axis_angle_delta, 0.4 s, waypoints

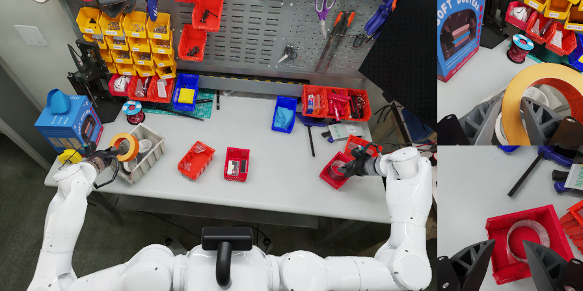R 434 -506 117, 43 25 -87, 50 -87 -1, 34. L 476 458 171, 79 0 -62, 25 -91 32, 22. Camera -100 27 1089, 55 -1 -84, 0 -100 1

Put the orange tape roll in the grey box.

right position: 0.5 0.6 -2.9; rotation: -0.78 -0.52 0.34 0.1; gripper: 2.2
left position: 0.1 0.2 -2.8; rotation: 0.09 -0.07 -0.99 0.2; gripper: 0.0
